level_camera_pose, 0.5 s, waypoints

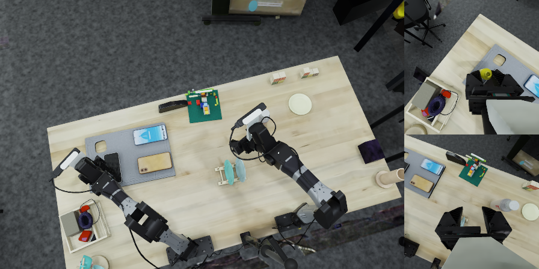R 156 1265 387, -41 76 51, 78 0 63, 68. L -497 1367 272, -51 76 40, 62 1 78, 36. Camera 1469, 0 96 29, 100 0 0
R539816347459576551578500563068 L376842318449576540562501578036

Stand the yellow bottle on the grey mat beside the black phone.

L376849317450578538562500579016
